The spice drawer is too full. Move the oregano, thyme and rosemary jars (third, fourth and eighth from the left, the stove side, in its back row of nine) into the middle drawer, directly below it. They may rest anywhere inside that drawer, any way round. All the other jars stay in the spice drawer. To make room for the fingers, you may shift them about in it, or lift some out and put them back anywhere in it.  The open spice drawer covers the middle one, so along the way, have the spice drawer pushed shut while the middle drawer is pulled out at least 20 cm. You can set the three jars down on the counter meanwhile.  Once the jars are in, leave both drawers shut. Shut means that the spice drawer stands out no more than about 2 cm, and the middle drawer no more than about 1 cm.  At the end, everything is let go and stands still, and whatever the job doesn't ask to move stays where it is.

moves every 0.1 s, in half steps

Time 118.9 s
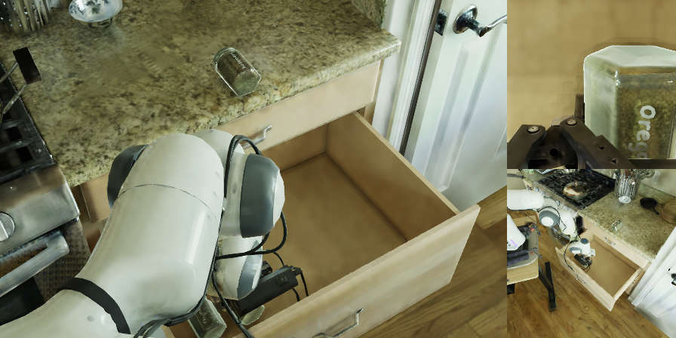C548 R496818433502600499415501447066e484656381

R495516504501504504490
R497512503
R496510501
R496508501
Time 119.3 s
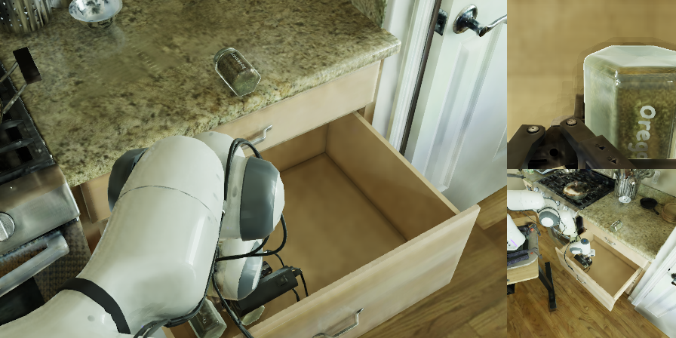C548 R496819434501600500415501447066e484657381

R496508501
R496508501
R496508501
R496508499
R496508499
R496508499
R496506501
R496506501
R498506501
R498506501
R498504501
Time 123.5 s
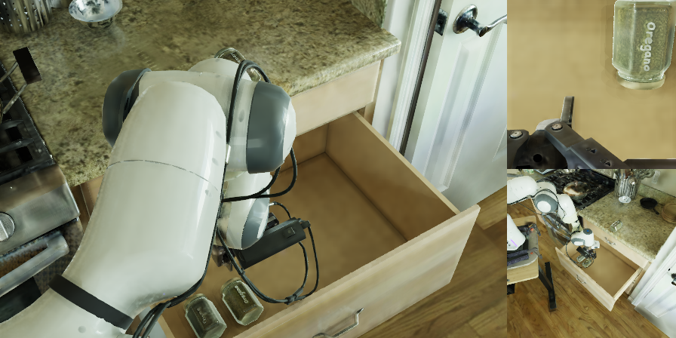C548 R498786444500600503414502449080e487626384

R514328498
R516328500
R517330501
R518332503
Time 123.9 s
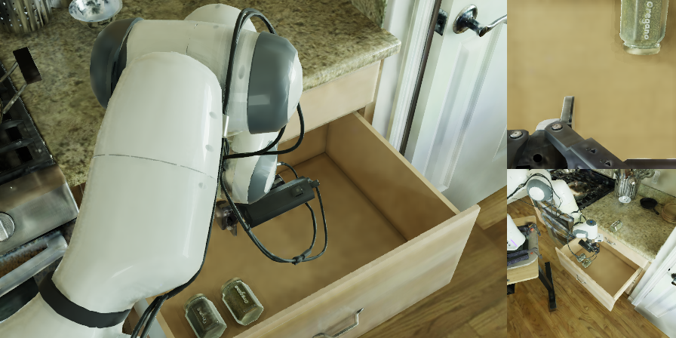C548 R501763449499600502414500449080e487608381

R519334503
R522336504
R522336504
R523338508
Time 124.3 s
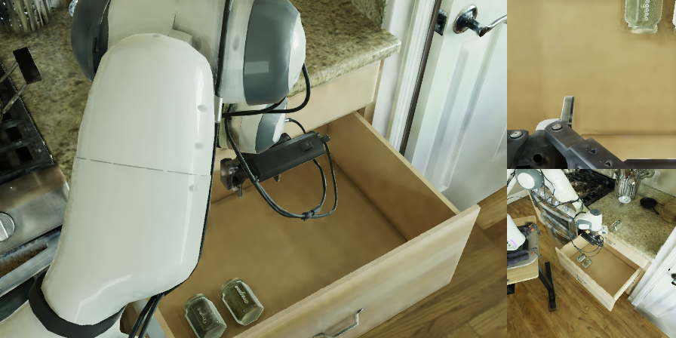C548 R504740455499600501414500449080e487593375

R522340511
R519344517499500498500
R519346524
R518350534
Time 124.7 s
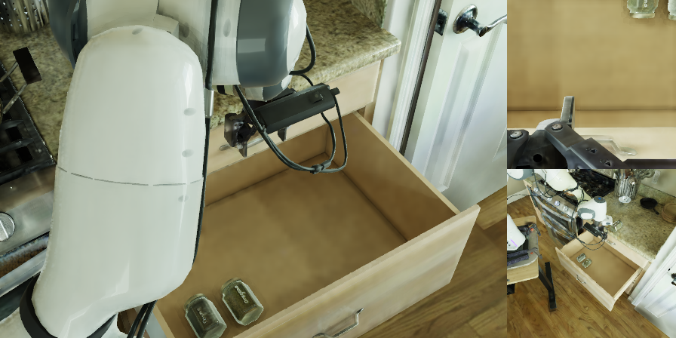C548 R506718460498600502414499449080e486582368

R517354545
R509364564
R502374576
R490408584
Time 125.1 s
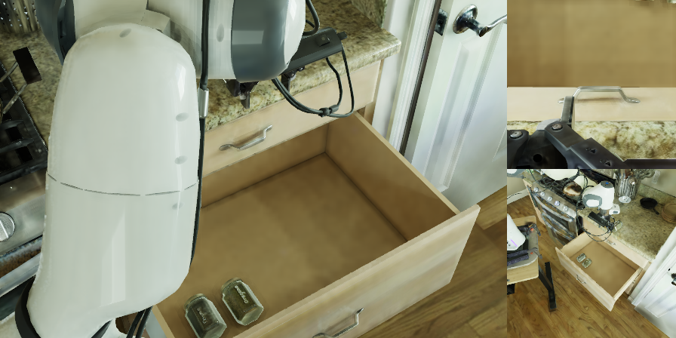C548 R507697470497600502414499448080e485578365

R476436586
R469462590498502494500
R476486569496504495500
R474502572498504494500
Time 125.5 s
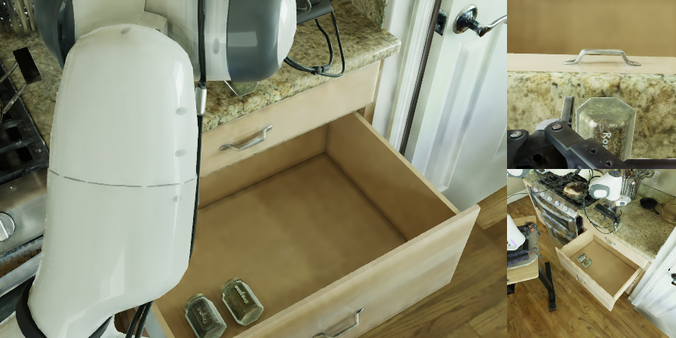C548 R502689481497600502415498447080e484582368

R473508574498506494500
R471506575498506494500
R470506571498506494500
R480504555498504494500
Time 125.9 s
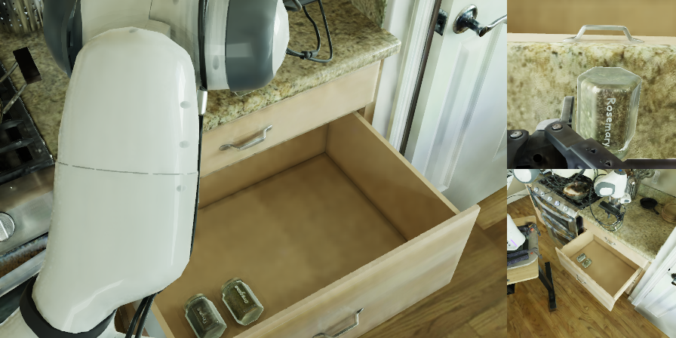C548 R497689489497600502415498447080e482589374

R484504548498504494500
R489504543498506494500
R490502538500506494500
R489502534500506494500
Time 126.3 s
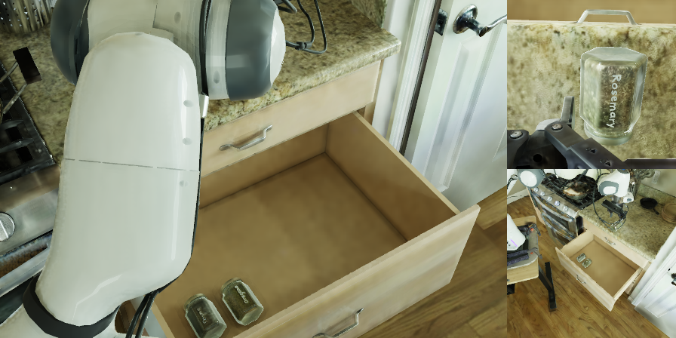C548 R496689494496600502415498447080e482595377

R488504530500504494500
R489502528498504494500
R489502526498506494500
R489502526498506494500
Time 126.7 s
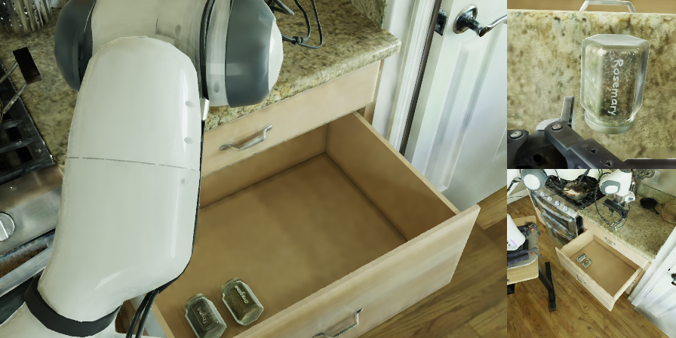C548 R494689497496600501415498447080e482599379

R492504523500506494500
R495504518500504494500
R497504511500504494500
R498502507498506494500
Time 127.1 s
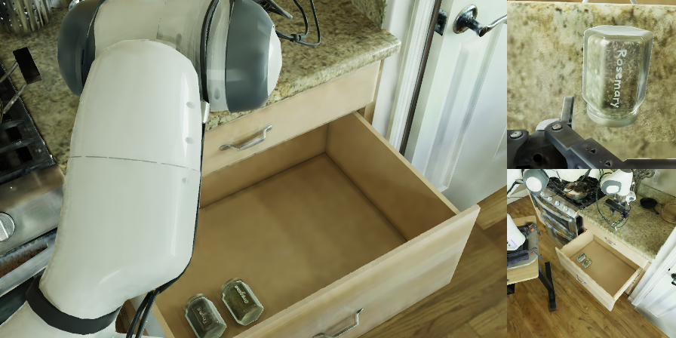C548 R493690499496600502415498447080e481602380

R497500505498506494500
R497500505498506494500
R497502505500504494500
R497502505500504494500
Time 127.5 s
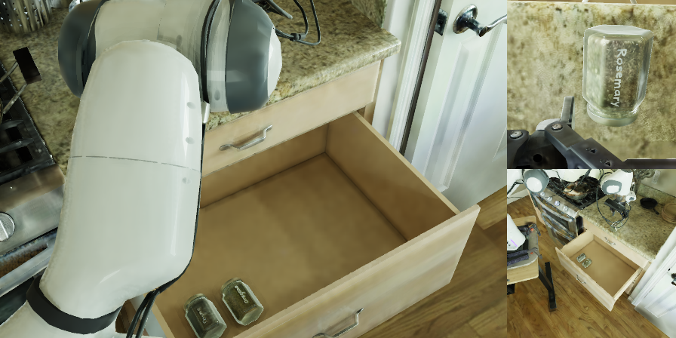C548 R493689499496600502415498447080e481602380

R497502505500504494500
R497502505500504494500
R497502505500504494500
R497502505500504494500
R497502505500504494500
R499502504
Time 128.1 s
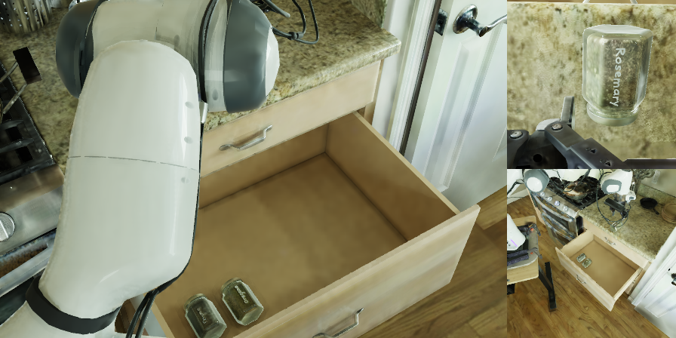C548 R493689499498600501414499448080e481602380

R501502504
R505502503
R507500502
R505500503
R509526502499502498508
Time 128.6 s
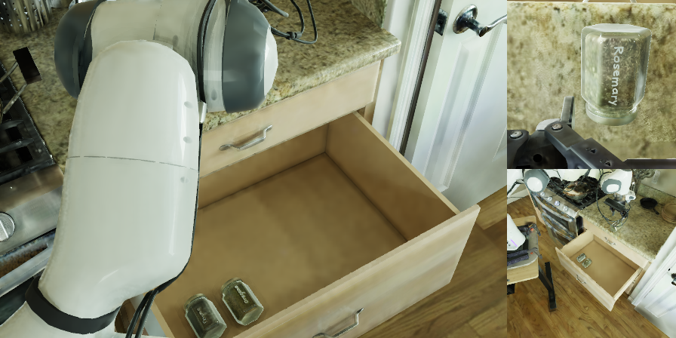C548 R492690499499600501414500448081e480603380

R511552501498502499508
R511568501498502499506
R512574505
R513552509
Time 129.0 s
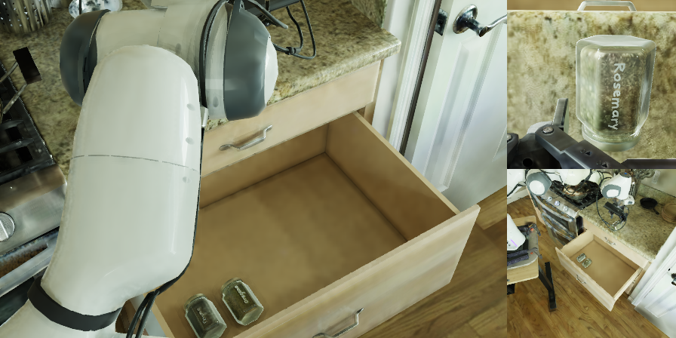C548 R492699498499600498414498449088e481607382

R513542511
R511534511
R511532511
R511524509
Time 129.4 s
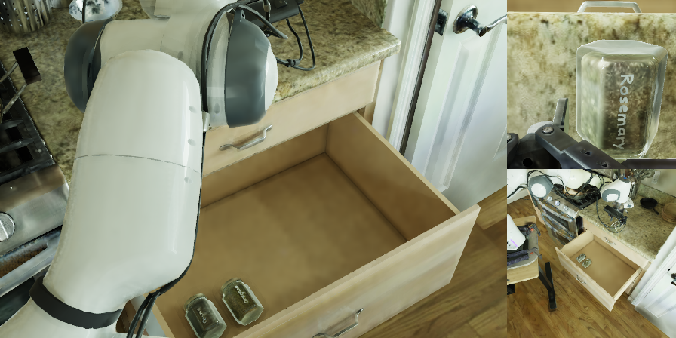C548 R492705498499600498414498449088e481610382

R511522509
R511518509
R511518509
R511520509
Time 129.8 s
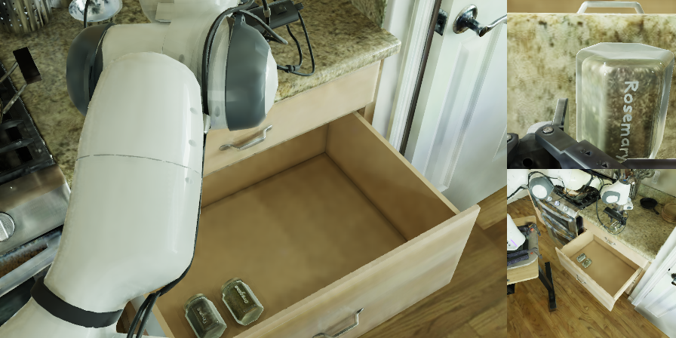C548 R492707498499600498414498449088e481611383

R511522509
R511522509
R511516509
R511510509
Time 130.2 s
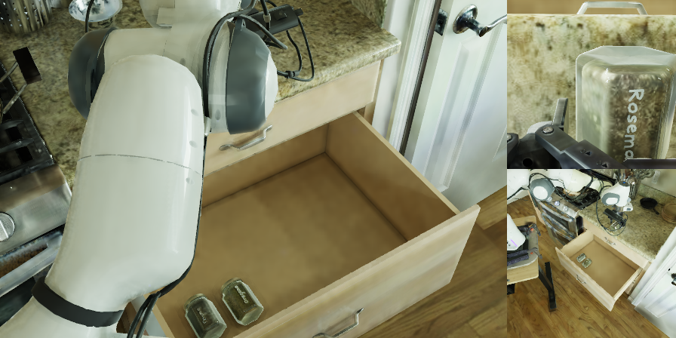C548 R493710498499600498414498449088e481613383

R511504509
R511500509
R510500506
R505500503
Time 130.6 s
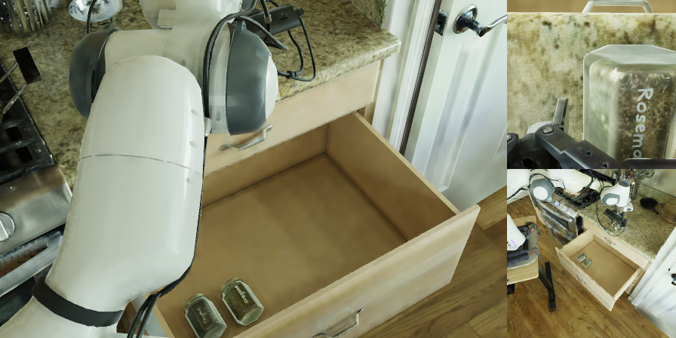C548 R493710499499600499414499449088e481613383

R502502501
hold
hold
hold
hold
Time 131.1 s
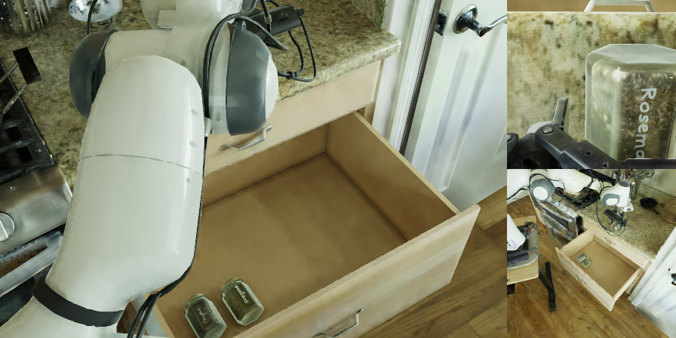C548 R494710499500600500414500449088e481614383

hold
hold
hold
R499500498500500500460
R499500498500500500460
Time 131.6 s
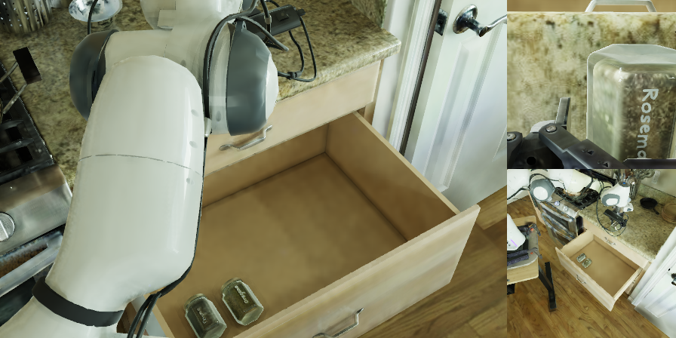C548 R494711499500600500414500449080e481614383

R499500498500500500460
R499500498500500500460
R499500498500500500460
R499500498500500500460
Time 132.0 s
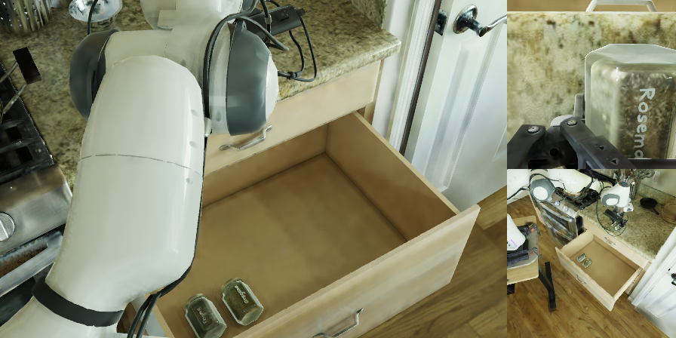C548 R494710499500600500414500449066e481613383

R499500498500500500460
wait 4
R500472494
R501446489
R511430466
R522418444
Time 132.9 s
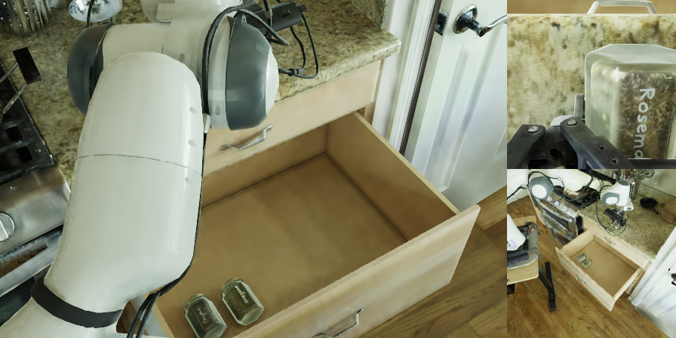C548 R495707498500600501414501450066e481609382

R531434419
R534454399
R535474388
R523482404497494503490
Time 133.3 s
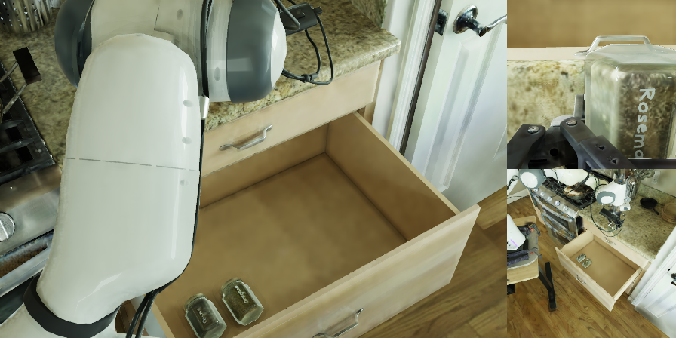C548 R502703488501600501413501452066e483595377

R519486405497494503490
R520486407499494502490
R523488404501494502490
R517484420501494504490
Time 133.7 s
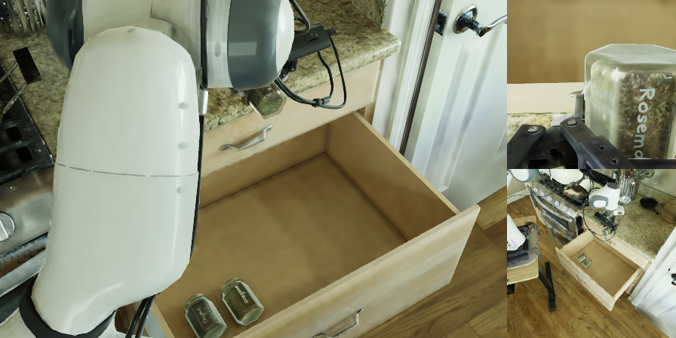C548 R507705475502600499412501452066e484586371

R516494423501492504490
R516504425501492504490
R516516423503494503490
R511510441503494503490
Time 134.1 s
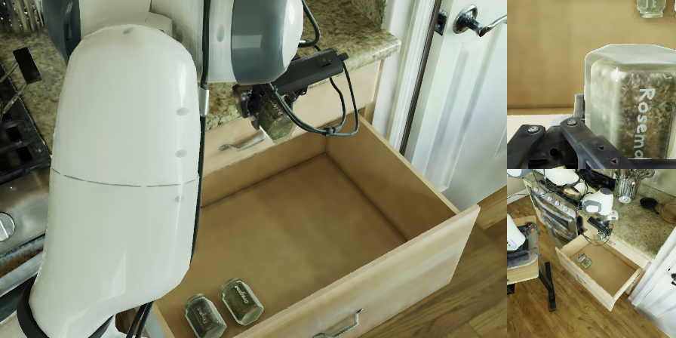C548 R511710464502600499413501452066e485581368

R507522450503494503490
R505532459503494503490
R506546461503494503490
R503536472503494503490
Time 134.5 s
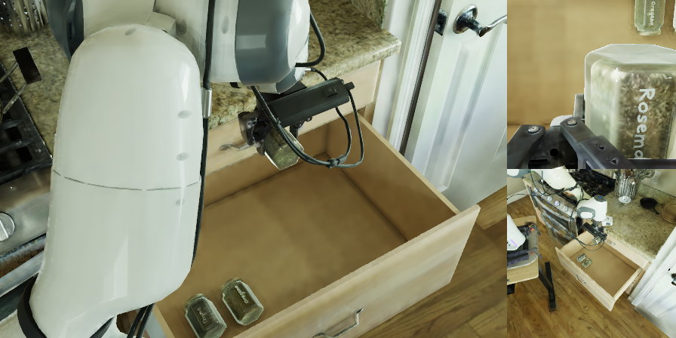C548 R513717455502600499412501452066e487580367

R503546482503494503490
R502558491503492503490
R500572494503492503490
R498560501503494503490
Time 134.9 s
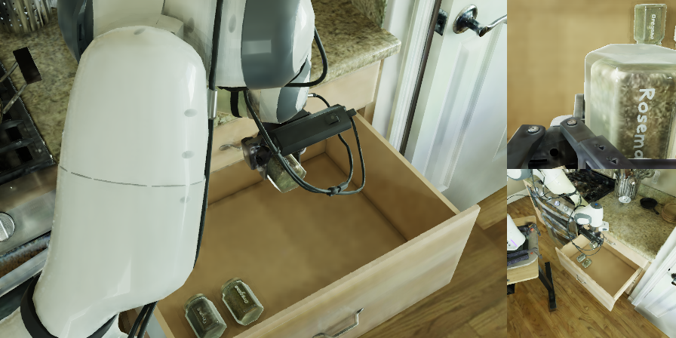C548 R514727450502600499413501451066e488583369

R499566502503494503490
R499568504504494505490
R501576502504494505490
R500562506504494505490
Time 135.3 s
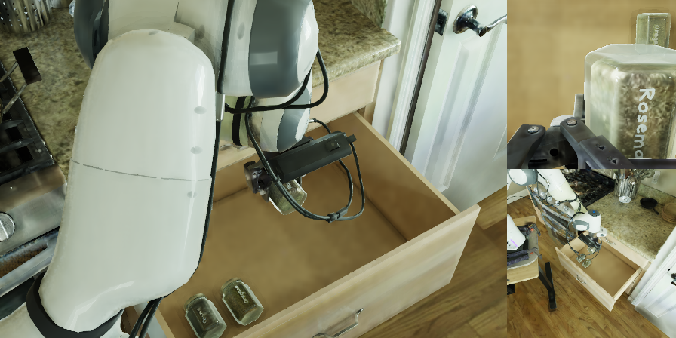C548 R515739446502600498413501451066e489589372

R498566507504494505490
R494570510504494505490
R495578512504494505490
R495566518504494505490
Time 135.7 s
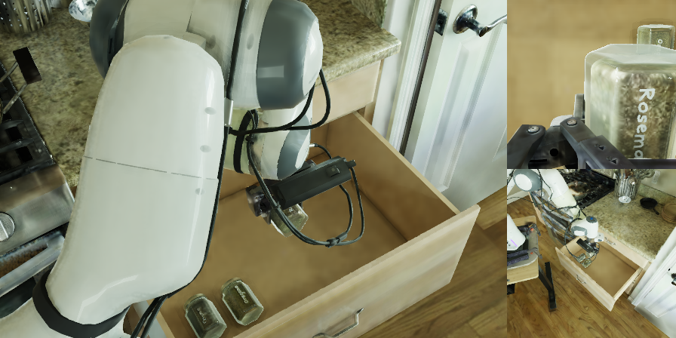C548 R516750442502600498413501451066e491596375

R496572522504496505490
R495576526505496505490
R495586528505496505490
R495572528506494507490
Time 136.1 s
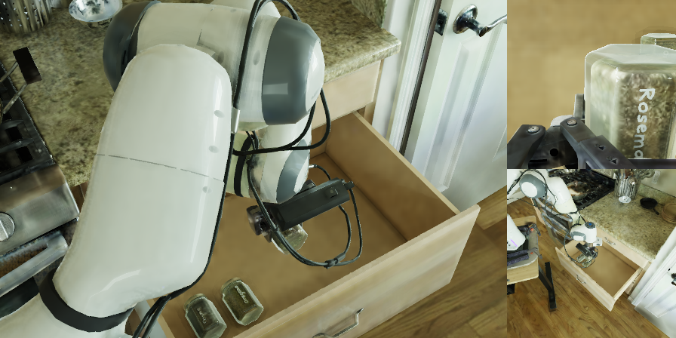C548 R516761440503600498413502451066e492604378

R496578530504494507490
R496584532504496507490
R495592535504496505490
R494578537505496505490
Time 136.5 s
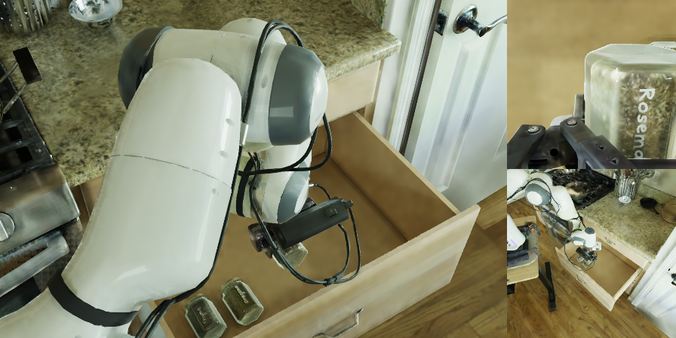C548 R517773438502600498413501451066e494614381

R492582538505496505490
R492588540505496505490
R492596540506496507490
R492580540506496507490
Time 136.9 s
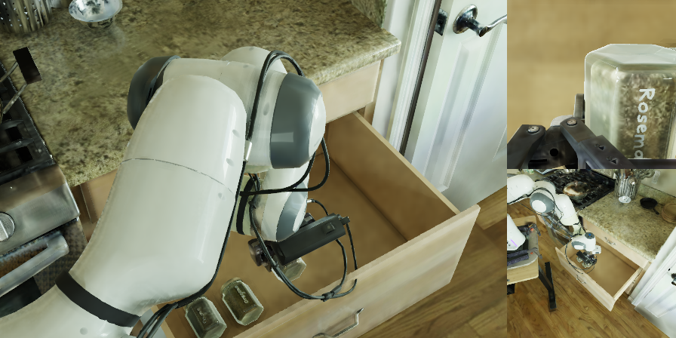C548 R517784438503600498413501450066e494625382

R494586539506496507490
R494590539505496505490
R494598539505498505490
R494582537504498505490
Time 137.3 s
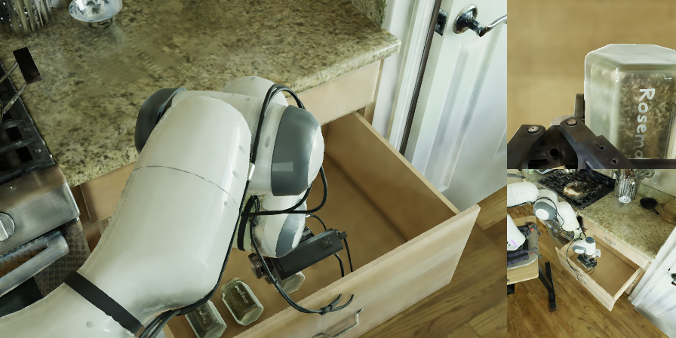C548 R517796439503600498413501450066e495636382

R493584535504498505490
R493580535504498505490
R493576533504498505490
R492570531502498506490
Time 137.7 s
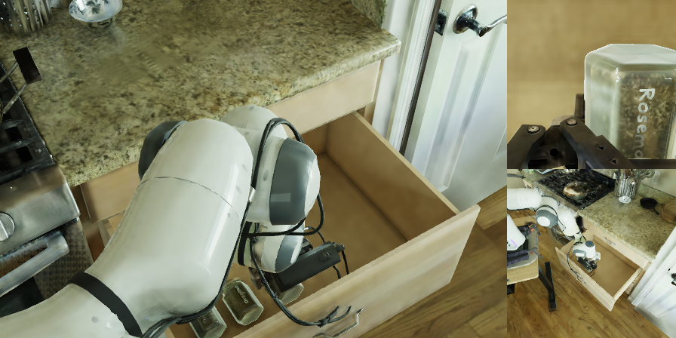C548 R517807439503600500414502450066e494648381

R492560529502498506490
R493550529500498506490
R493534527500500506490
R492528525500500506490
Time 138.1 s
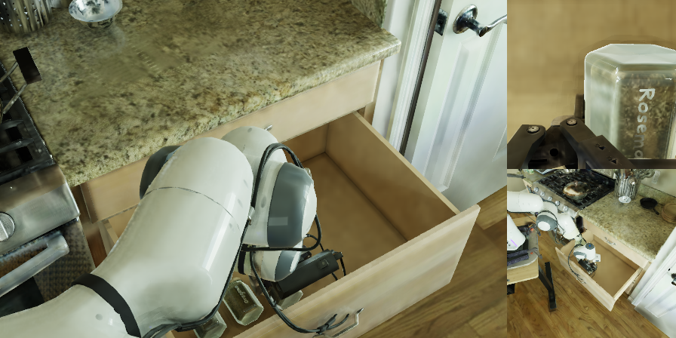C548 R517813440503600500414503449066e494656379

R492524523500500506490
R493524521500500506490
R493526519500500506490
R493526519500500506490
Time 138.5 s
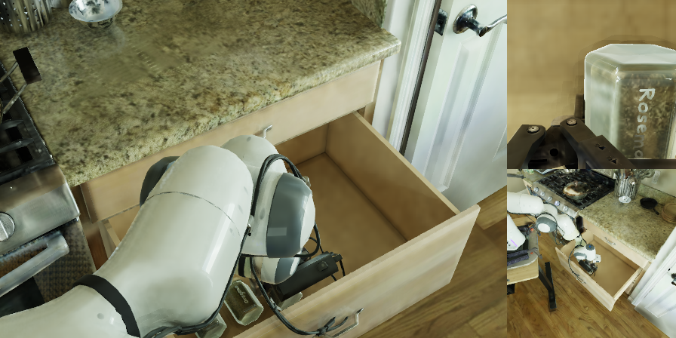C548 R517816441503600501414503449066e494659377

R493524519498500507490
R492518517498500507490
R495512518500500506490
R494508516500500506490
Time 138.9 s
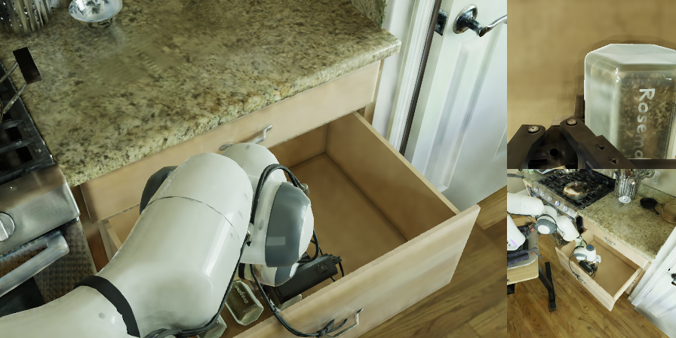C548 R517818441503600501414503449066e493662376

R494506516500500506490
R494504514498500507490
R494504514498500507490
R493504512498500507490
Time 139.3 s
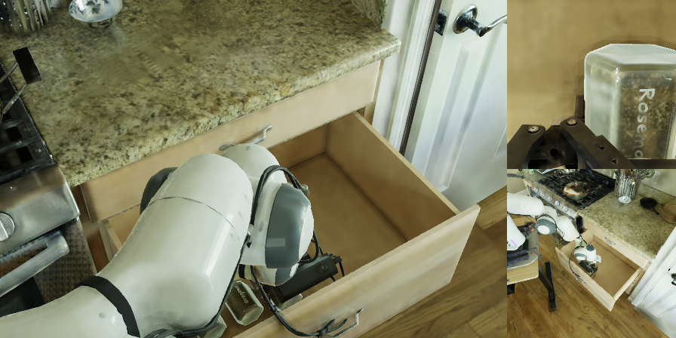C548 R517818441503600501414503449066e493663376

R493504512498500507490
R493504512498500507490
R493504512498500507490
R493504512500500506490
R493504512500500506490
R493504512500500506490
R493504512500500506490
R493504512500500506514
R493504512500500506514
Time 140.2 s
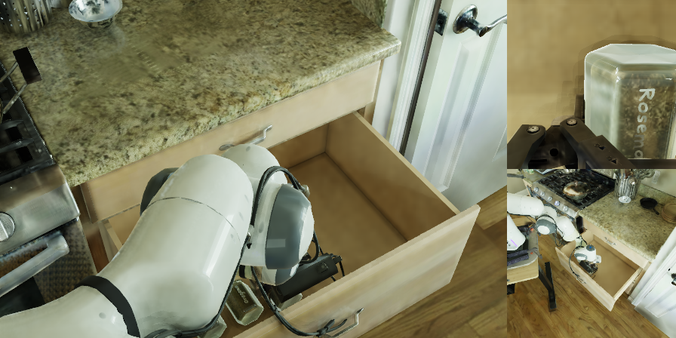C548 R517818442502600501414502449069e494663376

R493504510498500507514
R494504508499498504508
R495506504
R496506499
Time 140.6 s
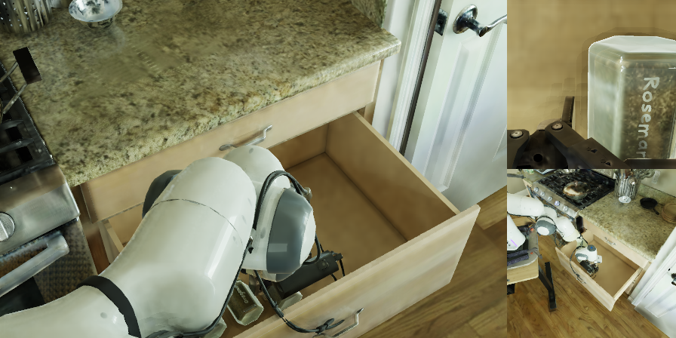C548 R517818443501600500414501449080e494664376

R495506497
R495504497
R496504499
R496502499
R496502499
R496470499
R496438499
R495392495
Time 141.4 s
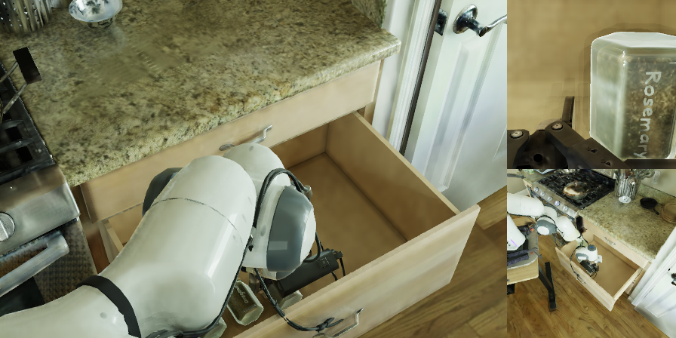C548 R517816444501600501414501449080e494661377

R491352490
R485326477
R483360467
R478356456495500504500
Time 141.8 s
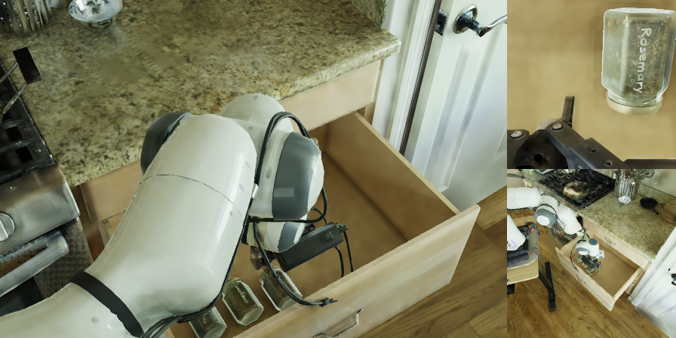C548 R517797448501600502414502449080e496642381

R476350451
R475334449
R479368454
R478360452
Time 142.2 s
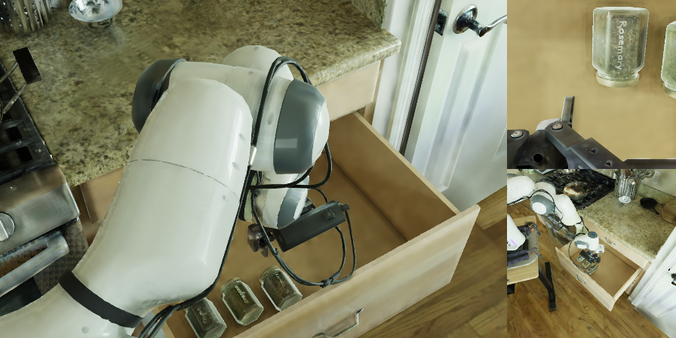C548 R516779446500600501414501449080e495622382

R478352450
R485344431
R492336413
R494374419
